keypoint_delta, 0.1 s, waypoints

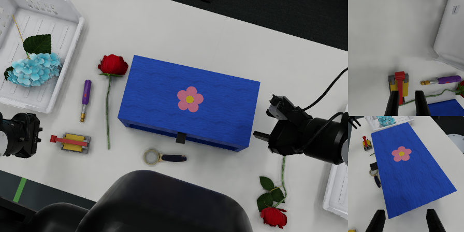R 230 820 141, -65 67 35, 54 7 84, 59. L -401 962 134, 17 97 19, 14 -21 97, 23. Camera 1071, 0 98 19, 100 0 0

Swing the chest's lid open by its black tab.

R484486495511504519504503492 L501500500500499505498501496
